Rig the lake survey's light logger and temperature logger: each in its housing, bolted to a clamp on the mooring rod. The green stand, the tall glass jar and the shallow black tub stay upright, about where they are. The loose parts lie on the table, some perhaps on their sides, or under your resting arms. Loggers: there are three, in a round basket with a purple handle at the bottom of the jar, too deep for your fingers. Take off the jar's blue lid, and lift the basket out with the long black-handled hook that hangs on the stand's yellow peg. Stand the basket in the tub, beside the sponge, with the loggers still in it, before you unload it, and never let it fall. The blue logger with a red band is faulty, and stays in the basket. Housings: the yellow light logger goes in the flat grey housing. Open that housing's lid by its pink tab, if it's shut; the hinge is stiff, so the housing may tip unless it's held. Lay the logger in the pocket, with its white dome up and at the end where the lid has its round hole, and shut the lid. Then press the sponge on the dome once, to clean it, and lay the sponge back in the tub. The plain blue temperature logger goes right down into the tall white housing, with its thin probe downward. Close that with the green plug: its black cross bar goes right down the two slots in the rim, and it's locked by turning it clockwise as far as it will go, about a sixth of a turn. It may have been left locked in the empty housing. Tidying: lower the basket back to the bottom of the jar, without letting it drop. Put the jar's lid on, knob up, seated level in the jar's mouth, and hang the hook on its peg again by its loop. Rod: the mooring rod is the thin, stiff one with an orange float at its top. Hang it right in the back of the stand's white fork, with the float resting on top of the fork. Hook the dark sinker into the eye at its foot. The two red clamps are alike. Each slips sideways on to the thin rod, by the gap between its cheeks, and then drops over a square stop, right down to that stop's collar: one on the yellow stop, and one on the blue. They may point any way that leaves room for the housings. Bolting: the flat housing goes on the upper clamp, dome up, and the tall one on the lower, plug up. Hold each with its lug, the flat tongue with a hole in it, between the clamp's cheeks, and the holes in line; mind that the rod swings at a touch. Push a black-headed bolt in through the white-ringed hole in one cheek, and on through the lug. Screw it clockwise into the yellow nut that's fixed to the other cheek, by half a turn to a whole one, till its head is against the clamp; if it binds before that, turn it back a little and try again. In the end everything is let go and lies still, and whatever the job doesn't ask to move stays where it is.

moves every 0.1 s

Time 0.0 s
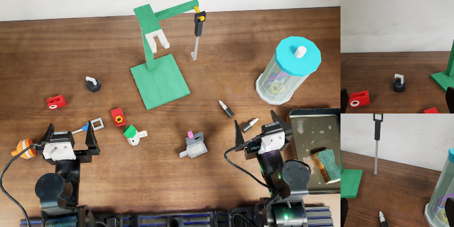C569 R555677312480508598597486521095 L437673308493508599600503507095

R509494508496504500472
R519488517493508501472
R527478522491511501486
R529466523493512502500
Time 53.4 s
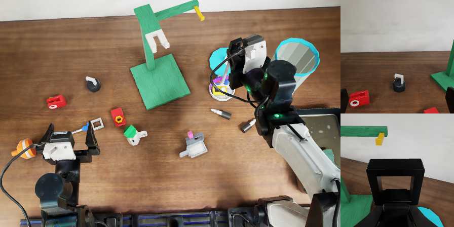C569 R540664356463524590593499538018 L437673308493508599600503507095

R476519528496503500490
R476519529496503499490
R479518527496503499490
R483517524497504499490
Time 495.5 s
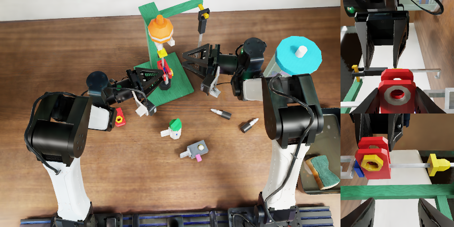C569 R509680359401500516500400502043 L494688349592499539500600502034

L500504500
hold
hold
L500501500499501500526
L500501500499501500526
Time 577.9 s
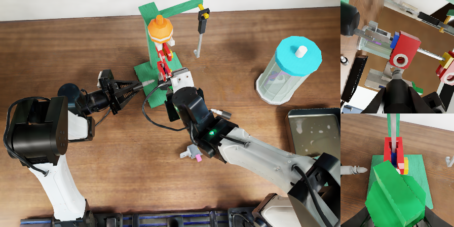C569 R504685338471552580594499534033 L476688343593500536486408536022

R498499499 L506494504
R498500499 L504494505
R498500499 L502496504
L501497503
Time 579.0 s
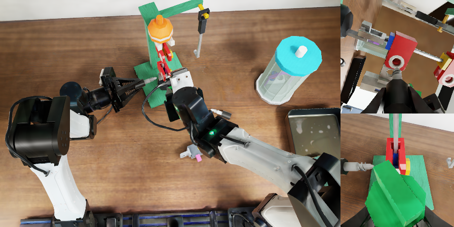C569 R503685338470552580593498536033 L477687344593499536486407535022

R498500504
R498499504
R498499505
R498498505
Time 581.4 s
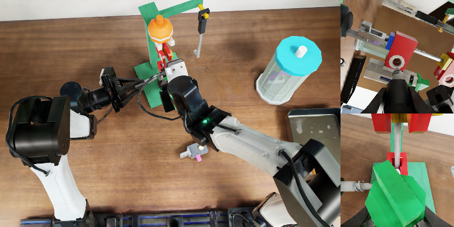C569 R500684345470552580593499536033 L478687344594499535486407534022

L506500502
L506500504
L506501505
L505501505
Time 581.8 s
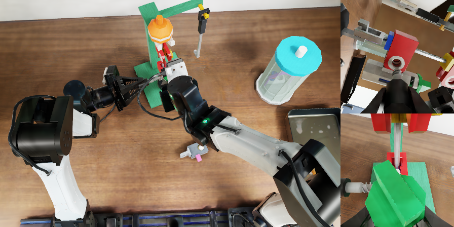C569 R500684345470552580593499536033 L480687345594498534486407534022

L502502504
L500502503
L499501503
L499501502
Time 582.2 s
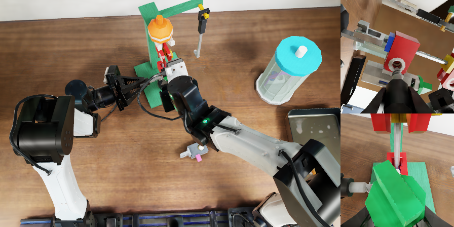C569 R500684345470552580593499536033 L481687345594498535486407534022

L499501502
hold
hold
hold
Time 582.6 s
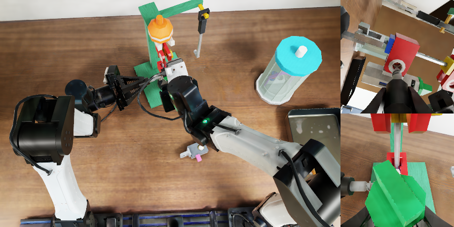C569 R500684345470552580593499536033 L480687346594499535486407534022

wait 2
L502500501
L505499502
L508499503
L509500503
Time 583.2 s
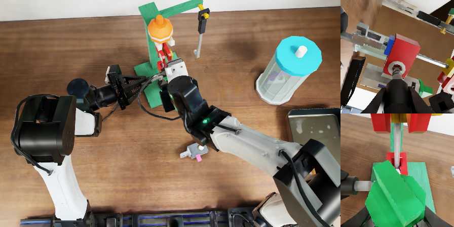C569 R500684345470552580593499536033 L482687346594499535486407534022

L506500502
L502501501
hold
hold
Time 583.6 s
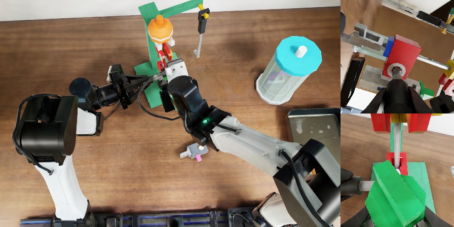C569 R500684345470552580593499536033 L483687347594499535486407534022

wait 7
L503500501
L505500502
L506499503
L507499503
L507499503
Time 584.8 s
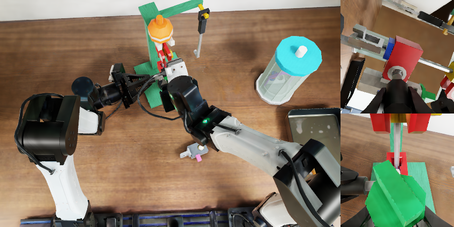C569 R500684345470552580593499536033 L485687347594499535486407534022

L507499503
L504499502
L502499501
hold
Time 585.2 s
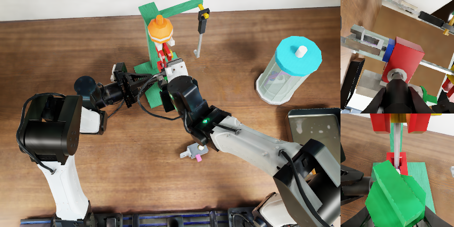C569 R500684345470552580593499536033 L486687348594499535486407535022

hold
L503500501
L505500502
L506500502
L505500503
L505500503
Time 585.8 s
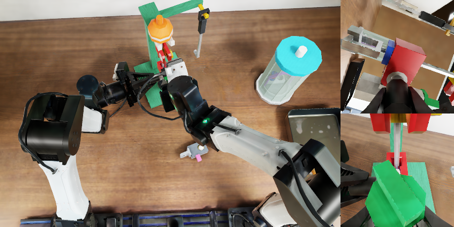C569 R500684345470552580593499536033 L488687349594499535486407534022

L505499503
L504500502
L502499501
hold
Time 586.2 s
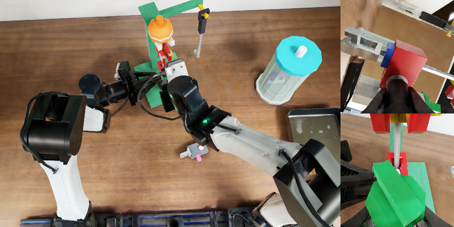C569 R500684345470552580593499536033 L489687349594499535486407535022

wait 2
L502499499504499500490
L503498498507498501490
L503499498518498507490
L502500497528498511490
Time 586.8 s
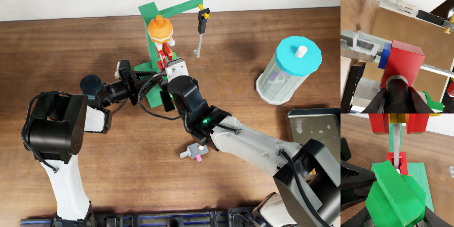C569 R501684345471552580594498535033 L490686349593498536488404525022

L501500497536498515490
R498500499 L500500497540498517490
R498500499 L500500497542498518490
L500500497543498518490
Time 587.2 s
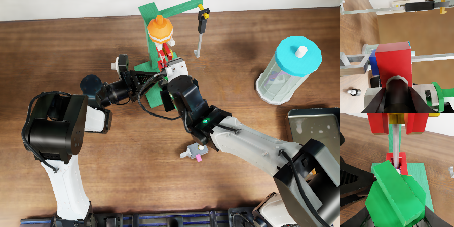C569 R501684345471552581594498535033 L490686349593499537504401487022

L500500497543498518490
L500500497544498518490
L500500497544498519490
L500500497544498519490
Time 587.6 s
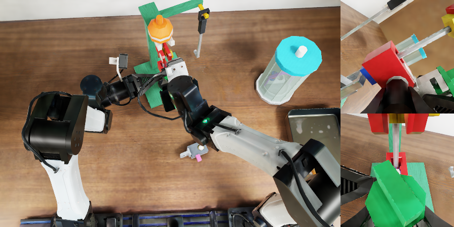C569 R501684345471552580594498535033 L490686348593499537520417448022

L500500497544498519490
L500500497544498519490
L500500497539498517490
L500500498534499514490
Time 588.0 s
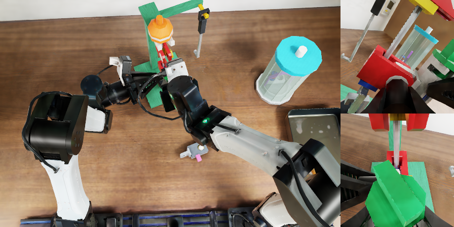C569 R501685345471552580594498535033 L491686348593499538532449420022

L500500498535499515490
L500500498538498516490
L500499498541498517490
L499500498542498518490
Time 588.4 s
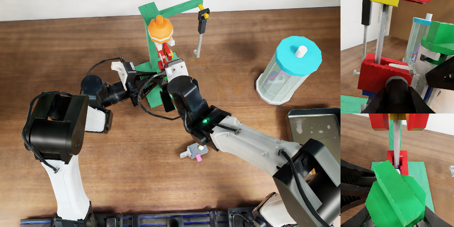C569 R501685345471552580594498535033 L491686348593499538537487408022

L499500498543498518490
L499500498544498518490
L499500498543498518490
L499500499543498518490
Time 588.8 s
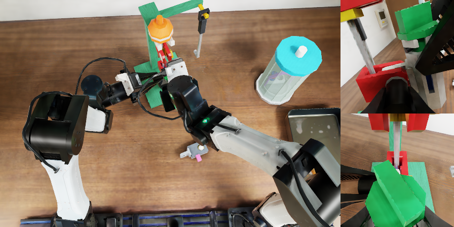C569 R501685345471552580594498535033 L491687347592499538536532413022

L499500499544498519490
L498500499544498519490
L498499499544498518490
L498499499543497518490
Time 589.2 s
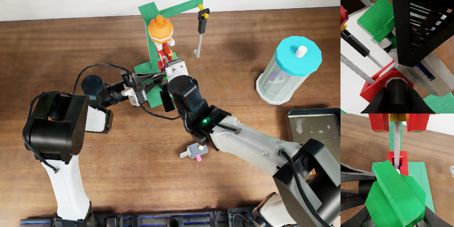C569 R500685345470552580593499535033 L491687347592498538528572436022

L498499499543497518490
L498499499543497518490
L498499499537497516490
L499499500531498513490
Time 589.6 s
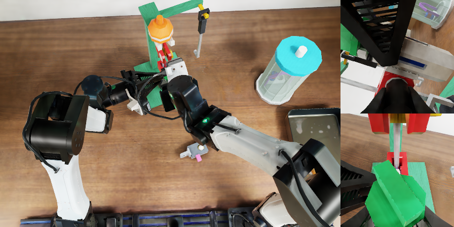C569 R500685345470552580593499536033 L491688347592498538514595471022

L499499500520498508490
L498499500511498505490
L498499500505498502490
L498499500
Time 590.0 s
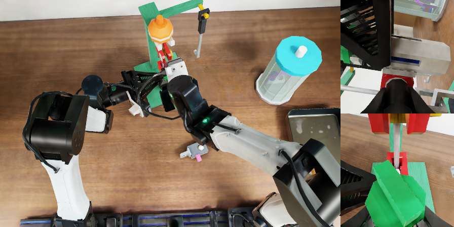C569 R500685345470552580593499536033 L491688347592498538509598484022

L498499500
hold
hold
hold
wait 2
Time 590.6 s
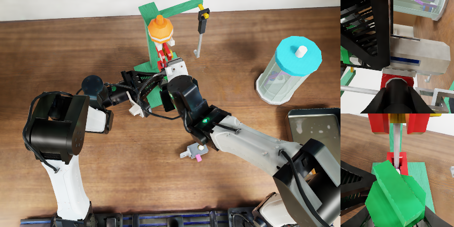C569 R500684345470552580593499536033 L491688347592498538509598485022

hold
hold
hold
hold
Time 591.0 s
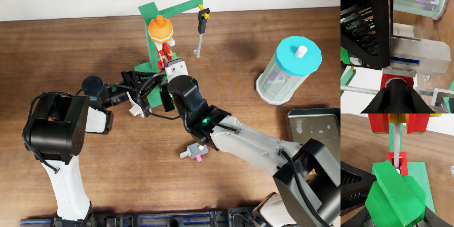C569 R500685345470552580593499536033 L491688347592498539509598485022

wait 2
L501499500504500502490
L501500501509500504490
L501499501514500506490
L501500501518499508490
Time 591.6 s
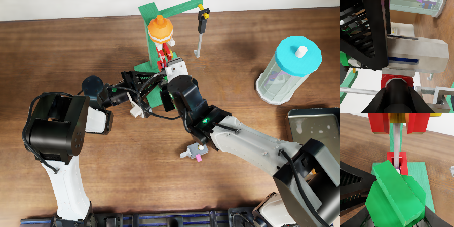C569 R500685345470552580593499536033 L491688347592498539506599491022

L501500501519499508490
L500499501520499509490
L500499501515500506490
L500499501510500504490
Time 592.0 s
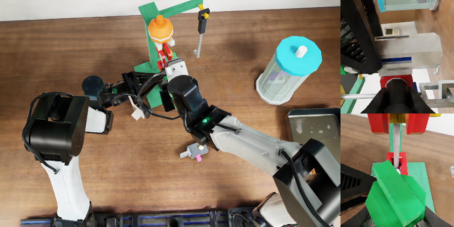C569 R500684345470552580593499535033 L491688347592498539500600507022

L500499501506500502490
L501500501504500502490
L501500501503500501490
hold
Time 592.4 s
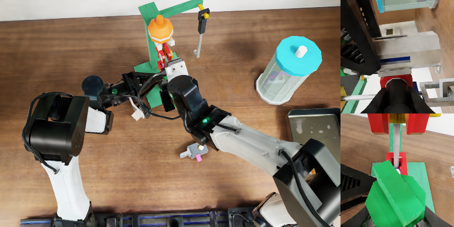C569 R500684345470552580593499535033 L491688348592498539498600510022

hold
hold
L500499501506500503490
L501499501511500505490
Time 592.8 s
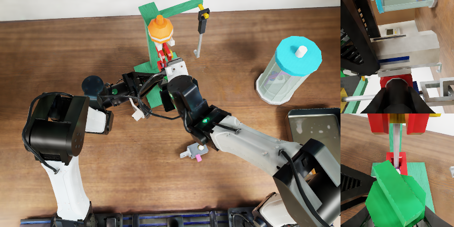C569 R500684345470552580594499535033 L491688348592498539497599513022

L501499501515500506490
L500499501517500507490
L501499501518500507490
L501499501519500508490
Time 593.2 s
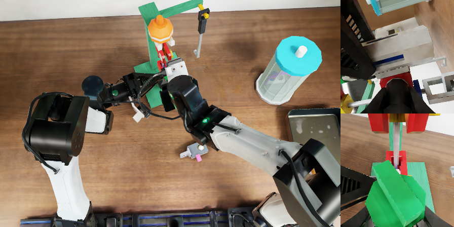C569 R500684345470552580593498535033 L491688348592498539491596527022

L501499500515500506490
L501499500510500504490
L501499500507500503490
L501499500505500502490
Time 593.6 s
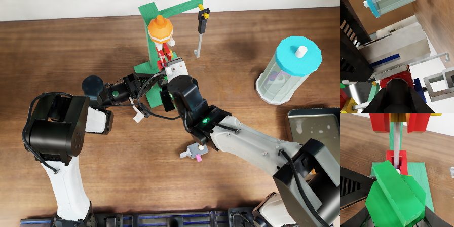C569 R500684345470552580593498536033 L491688348592498539488593534022

L501499500504500502490
L501499500504501501490
L501499500503501501490
hold
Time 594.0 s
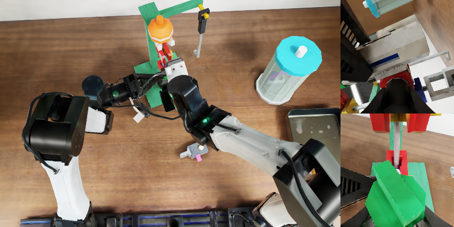C569 R500684345470552580593498536033 L491688348592498540487592536022

hold
L501499500501501500529
L501499500501501500529
L501500500500501500522
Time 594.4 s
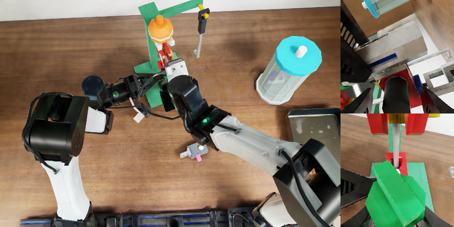C569 R501684345471552580594498535033 L491688348592497540486591539049

hold
hold
L501500499497501499500
hold
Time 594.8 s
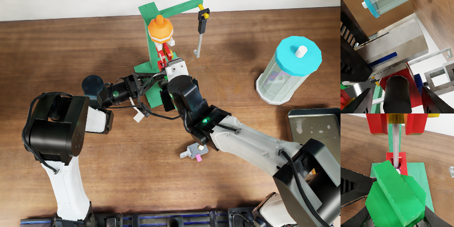C569 R501684345471552580594499535033 L491688348592497540486591539049

hold
hold
hold
R500501499500499500536 L495499499500499500500
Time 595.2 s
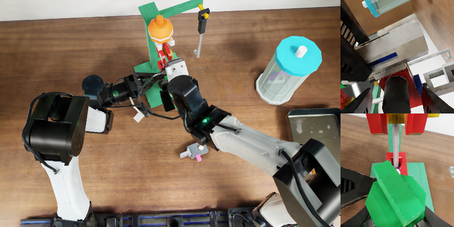C569 R501684345471552580594499535036 L491688348592498540486592538049

R500501499500500500536 L490497498
R500502499500499500528 L484498495
R499503498 L482499490500500500500
R499504498 L480500488
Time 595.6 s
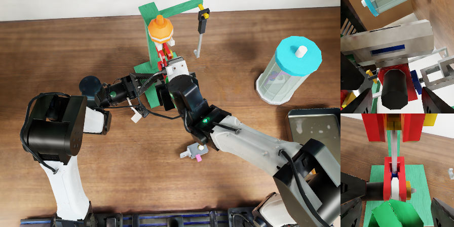C569 R501684346471551581594499534068 L488689348591498541486592537049

R500504497 L482498489
R500504497 L485497490
R500503498 L486497490
R500502499 L486497490
